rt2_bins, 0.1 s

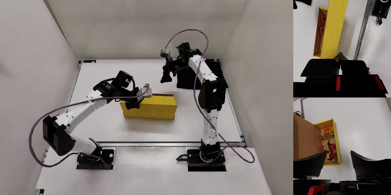R 436 -81 191, 6 83 -56, 95 -23 -23, 82. L 217 59 212, 14 -65 -74, -99 -16 -4, 0. Camera -209 2 946, 54 2 -84, 1 -100 -2

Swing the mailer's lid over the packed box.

0 128 128 128 128 128 128 10 138 126 129 127 128 128 255
